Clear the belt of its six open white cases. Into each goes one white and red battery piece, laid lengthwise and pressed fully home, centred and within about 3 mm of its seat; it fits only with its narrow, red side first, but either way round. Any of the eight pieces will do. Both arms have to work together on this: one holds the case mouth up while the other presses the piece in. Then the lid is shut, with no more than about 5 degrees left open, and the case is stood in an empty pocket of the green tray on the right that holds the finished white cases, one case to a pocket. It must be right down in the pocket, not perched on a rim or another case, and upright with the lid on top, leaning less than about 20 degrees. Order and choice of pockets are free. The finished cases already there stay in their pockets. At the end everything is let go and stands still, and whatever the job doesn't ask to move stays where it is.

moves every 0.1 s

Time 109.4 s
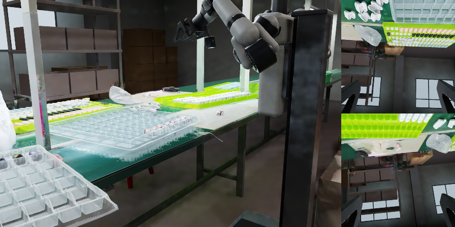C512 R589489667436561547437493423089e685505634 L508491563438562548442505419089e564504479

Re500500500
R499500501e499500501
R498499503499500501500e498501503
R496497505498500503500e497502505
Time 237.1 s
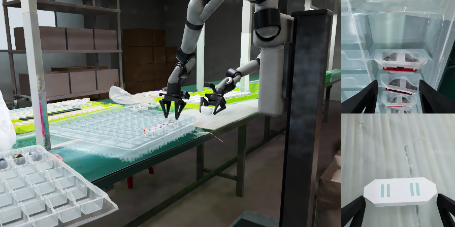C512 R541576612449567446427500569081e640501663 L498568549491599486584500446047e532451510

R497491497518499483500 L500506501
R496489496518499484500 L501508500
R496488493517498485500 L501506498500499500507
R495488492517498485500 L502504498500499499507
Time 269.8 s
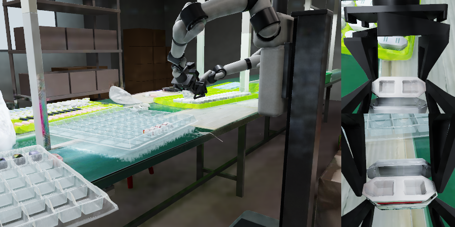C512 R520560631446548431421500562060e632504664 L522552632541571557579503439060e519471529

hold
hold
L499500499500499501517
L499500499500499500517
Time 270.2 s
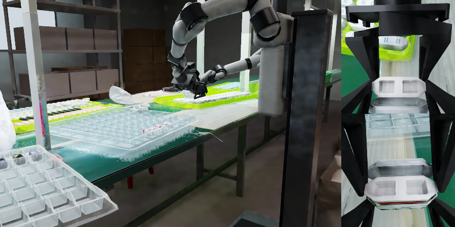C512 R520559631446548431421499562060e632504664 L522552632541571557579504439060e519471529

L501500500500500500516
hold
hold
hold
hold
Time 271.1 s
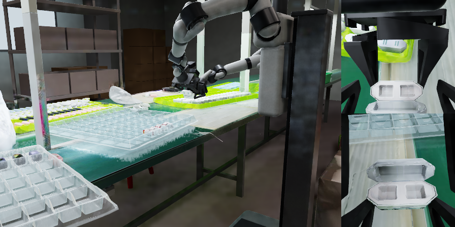C512 R520559631446548431421499562060e632504664 L523551632541571557579504439089e519470529

L499491500
L500492500
L500494500
L499497499
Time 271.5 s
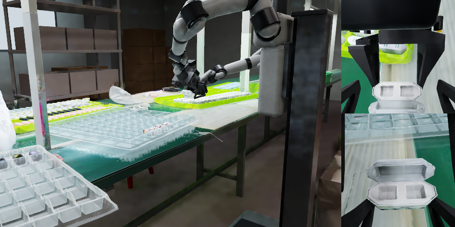C512 R520559631446548431421499562060e632504664 L523549633541571557579504439089e519469529

L499498499
L499498499
L500498500
L500498500
hold
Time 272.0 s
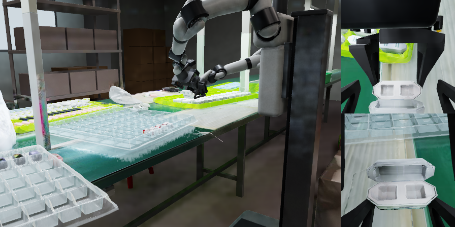C512 R520559631446548431421499562060e632504664 L523549632541571557579504439089e519469529

hold
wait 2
L505501495492503506500
L510502489485506512500
L513500489483509516500
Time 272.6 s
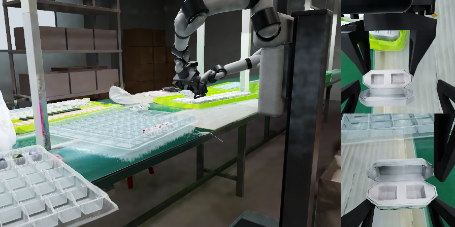C512 R520559631446548431421499562060e632504664 L524550628535583544577502436089e520464530

L516498493484510516500
L514501491485509514500
L513503491485509513500
L508508496491506509500
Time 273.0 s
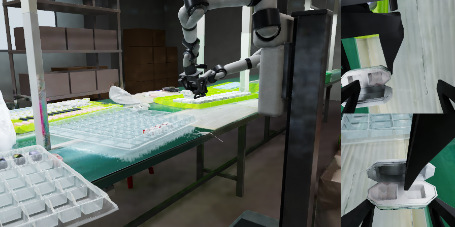C512 R520559631446548431421499562060e632504664 L528551623523594523570500429089e521458537

L506511501497504505500
L502512500
L500512500
L501508502
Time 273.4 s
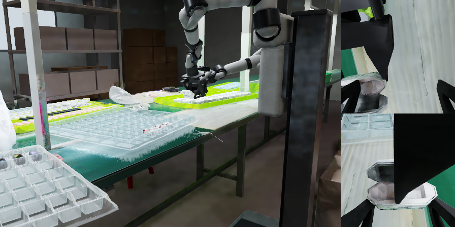C512 R520559631446548431421500562060e632504664 L530553624521596519567501426089e521458540

L500505501
L499494500
L499483500
L493481494
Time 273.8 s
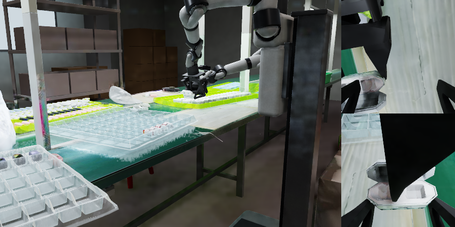C512 R521559631446548431421500562060e632504664 L531551623521596519567500426089e522457539

L487483488
L481491482
L481497480
L486507483
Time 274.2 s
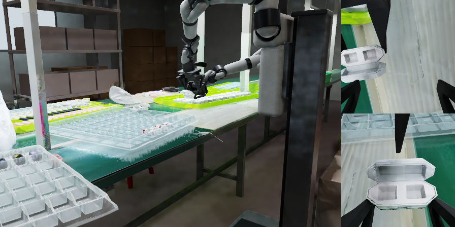C512 R521559631446548431421500562060e632504664 L524548616520596519568501426089e523453533

L491513489
L499513499
L504515503
L506507508
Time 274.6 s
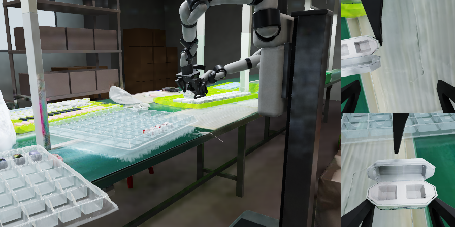C512 R521559631446548431421500562060e632504664 L524551615520596519567500426089e523454532

L507498510
L506495511
L506494513
L509494517
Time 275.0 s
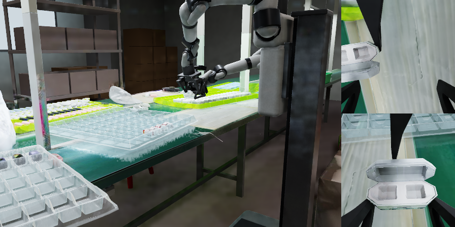C512 R521560632446548431421500562060e632504664 L525551616520596518568499427089e523455534

L511495519
L511498518
L510500516
L507503513
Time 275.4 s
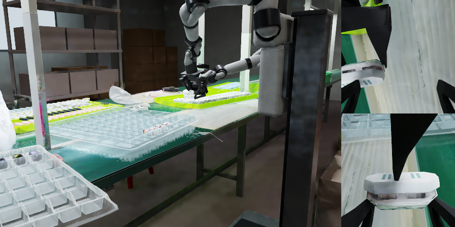C512 R521560632446548431421500562060e632504664 L529550622520596519567500426089e522456538

L506506510
L504509507
L502510506
L500507504
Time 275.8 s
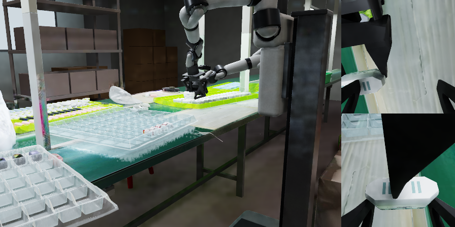C512 R521560632446549432422500562060e632504664 L531552623520596519567501426089e522457540

L500505502
R499498499 L496490498
L492477493
L483470483
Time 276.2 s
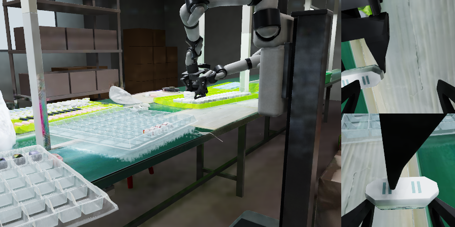C512 R521560631446548431421500562060e632505664 L529548621521596518567499426089e523455537

R500502501 L474470476
R495508486500502500490 L470481464499498502500
R489513469500504500490 L469491456498497503500
R487515456499504499490 L472505447495496504460
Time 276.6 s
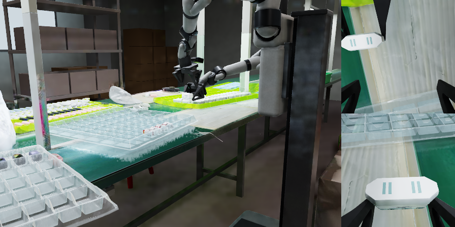C512 R518562624443548433424499565060e630507662 L519542606517597516569500428083e527448524

R488516455499504499490 L473511445494496505460
R489518465500504500490 L474514444494495506466
R491519470500503500490 L474514444494495506486
R495523483 L474514444494495506500
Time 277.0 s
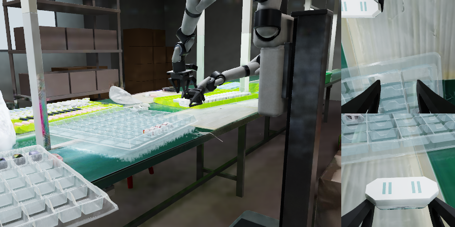C512 R513567610440546435426499568060e626514658 L509548583510599507574498433041e533446513

R499527494 L473514444494495507500
R501523500 L473515444494495507500
R501516499 L471515443494494507500
R500508499 L471514444494495507500
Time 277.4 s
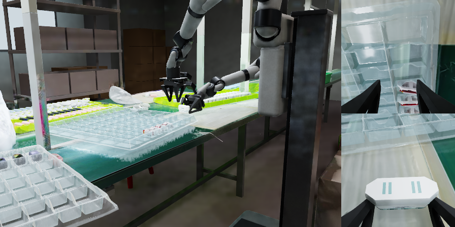C512 R513574609440547436427500568060e624518655 L499554560501600498579498439041e537446506

R501505500 L472515443494495507500
R502503501501500499523 L473517444494495506500
R502503500501500499523 L475518445494495506500
R502504501501500500521 L482519456495496504500
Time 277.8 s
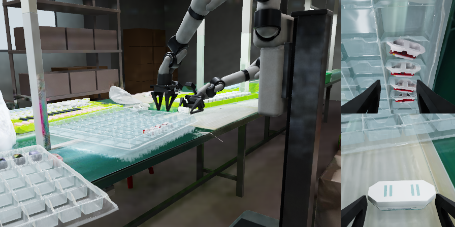C512 R513574609440547436427500568079e624518655 L489559539493599489584500446041e539447502

R502504502501501500505 L488520466496497503500
R502504501 L493520482
R501503501 L498521492
L500515498
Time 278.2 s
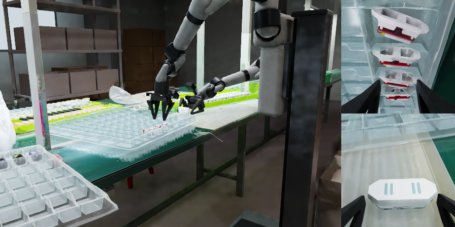C512 R513575609440547436427499568081e624518655 L486566530491599485586500449041e538449502

L501507503
L499502503
L499502503
L499501503
L499502503
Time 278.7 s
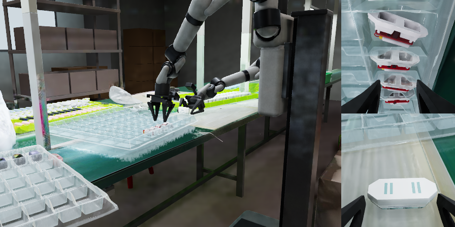C512 R513575609439547436427499569081e624518655 L486567530491599486586500448041e537450503

L499502502
hold
hold
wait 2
R500499499507500492500 L499501501500500500507
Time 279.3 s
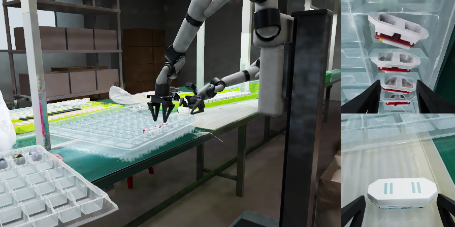C512 R513575609439547436427499569081e624518655 L486567531491599486585500448041e537450503

R499498499514500485500 L499504501500500500507
R499495500518499482500 L499505501500500500505
R497493500518499484500 L500506501
R497491499518499484500 L500507500
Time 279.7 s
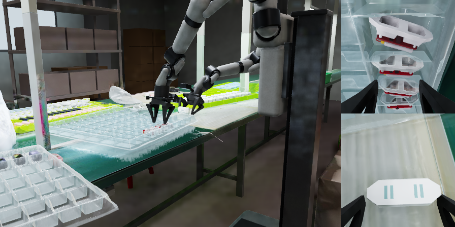C512 R514576610456576453428500569081e614510657 L486569531491599486585500447047e535451504

R496490498518499484500 L500508500
R494489496518498484500 L500506499499500500507
R494490496518499484500 L500504499500500500507
R495490495517499483500 L499503499
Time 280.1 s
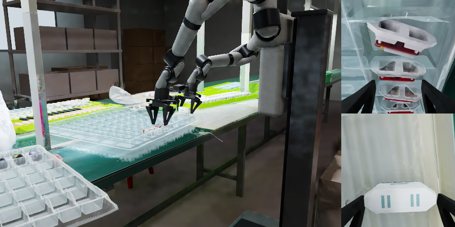C512 R514574611476594476428500569081e599502653 L486571531491599486585500447053e534453505

R496490494517498483500 L500505498
R495491495510498491500 L501506499
R494492495503498498500 L501506500
R499497500500500500495 L500503500
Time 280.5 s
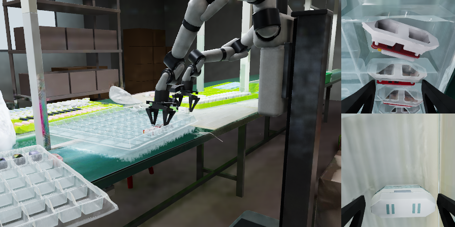C512 R513572609488598487427500568081e588497647 L486573531490598486585501447053e533454505

R500499500500500500495
R500499500500500500492
R499499501500500500492
R500499500500500500492
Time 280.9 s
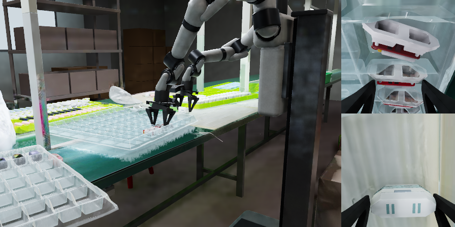C512 R513572609488598487427500568069e588497647 L486573531490599486585501447053e533454506

R500499500500500500492
R500500500500500500492
R500500500500500500492
R500500500500500500495
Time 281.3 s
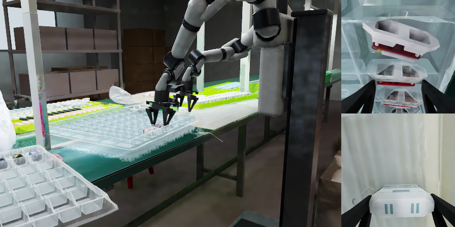C512 R513572609488598487427500568065e588497647 L486573531491599486585501447053e533454506

R500500500500500500495
R500500500500500500506 L500500500500499500495
L500500500500499500495
hold
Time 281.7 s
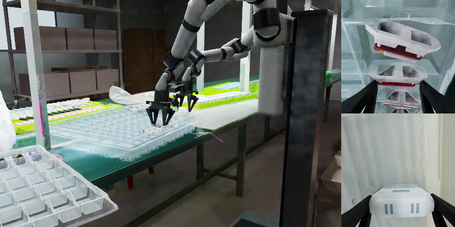C512 R513572609488598487427500568065e588497647 L486573531491599486585501448049e533454506

hold
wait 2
L503501503
L504501506
L505500508
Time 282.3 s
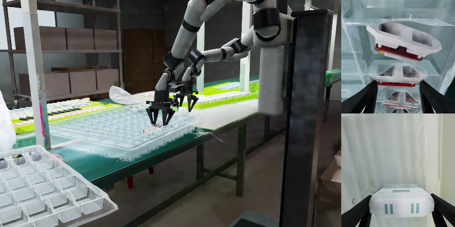C512 R513572609488598487427500568065e588497647 L486573531491598485586501448049e533454506

Re498494500 L506500510
Re498494500 L505500509
L502500506
R500490501 L501499503
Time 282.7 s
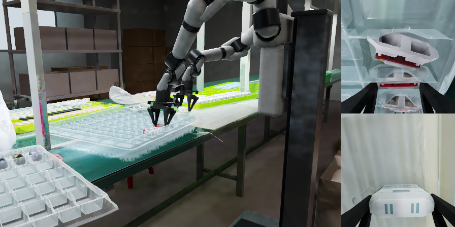C512 R513572609488598487427500568065e588495648 L487574533491598485586500448049e533454506

R500480500 L501499503
R500468502 L501499503500501500506
R501462505 L501499503500501500506
R508470522 L501500502
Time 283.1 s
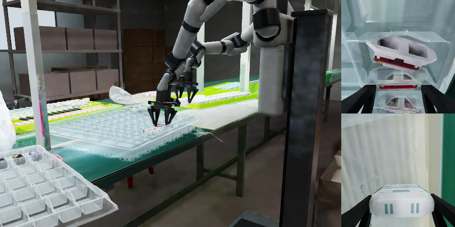C512 R513560610487598487426499567065e589489650 L487574534491599486585500448053e533454507

R514481538500502499500
R521493556500503499500 L498500497
R523498564e537470523 L497500495
R525499567501502500500e538469520 L496500493
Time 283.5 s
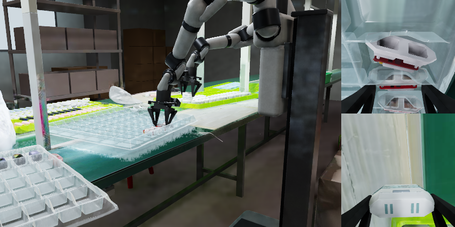C512 R519557628487598487427499568065e599480658 L487574534491599486585500448053e533454507

R526499567500503499500 L495501492
R524499567500504499500 L494501491
R524500569501504499500 L495501490
R525500567501503500500 L498501493
